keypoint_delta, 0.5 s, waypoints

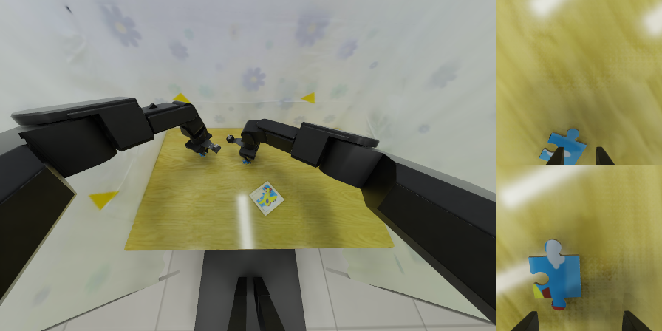R 14 559 368, 0 100 1, 33 -1 95, 45. L -199 538 374, 0 100 0, -49 0 -87, 17. Base. Camera 596, 1 87 49, 100 -1 0

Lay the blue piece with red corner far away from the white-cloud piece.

R484527490501500494499500504 L500500500498499497502499505 B500500500
